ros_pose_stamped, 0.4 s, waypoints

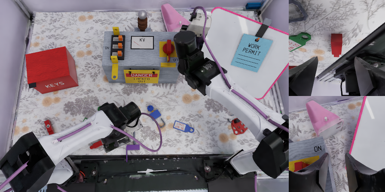R 448 -149 238, 91 -23 -34, -25 -97 0, 29. L 122 178 57, -7 16 -99, -91 -42 0, 58. Camera 22 27 893, 31 -1 -95, -3 -100 0
right_pose: {position: {x: 0.4477, y: -0.1486, z: 0.2378}, orientation: {x: 0.811, y: -0.100, z: 0.572, w: 0.073}}
right_gripper: {position: 0.0293}
left_pose: {position: {x: 0.1216, y: 0.1783, z: 0.0573}, orientation: {x: -0.841, y: 0.535, z: 0.072, w: 0.048}}
left_gripper: {position: 0.0583}

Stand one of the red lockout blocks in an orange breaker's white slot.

right_pose: {position: {x: 0.4474, y: -0.1495, z: 0.2373}, orientation: {x: 0.811, y: -0.101, z: 0.571, w: 0.075}}
right_gripper: {position: 0.0296}
left_pose: {position: {x: 0.1176, y: 0.1846, z: 0.0303}, orientation: {x: -0.838, y: 0.538, z: 0.080, w: 0.050}}
left_gripper: {position: 0.0578}
